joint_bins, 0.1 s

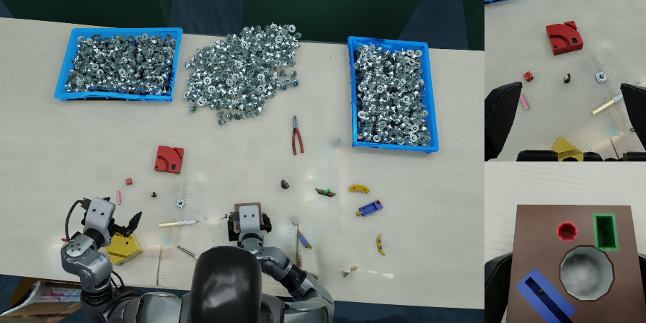R joints -27 -15 43 -19 61 40 -63, 255 -19 13, 70 10 -71, 13 -99 -1, 81. L joints -6 49 53 -42 0 86 -82, 224 282 176, 75 -30 -59, -35 -94 3, 82. Camera 42 -8 1158, 31 1 -95, 7 -100 1

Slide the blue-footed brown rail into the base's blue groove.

132 127 128 117 132 132 119 255 128 128 128 128 128 128 128 255
